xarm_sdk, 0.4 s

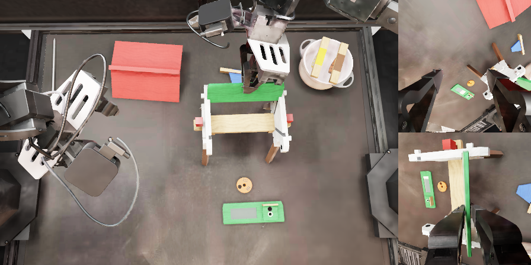R 193 -81 204, -41 24 -88, 91 2 -41, 5. L 110 161 242, 10 -28 -95, 75 -61 26, 57. Camera 4 -1 705, 20 1 -98, -1 -100 -1
right.set_servo_cartesian([193.0, -80.5, 203.8, -154.8, -13.1, 85.1])
right.set_gripper_position(78)
left.set_servo_cartesian([109.6, 160.5, 241.9, 164.8, 8.4, 48.8])
left.set_gripper_position(830)

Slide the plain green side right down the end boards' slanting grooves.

right.set_servo_cartesian([187.0, -80.2, 188.6, -154.4, -12.8, 84.8])
right.set_gripper_position(0)
left.set_gripper_position(849)
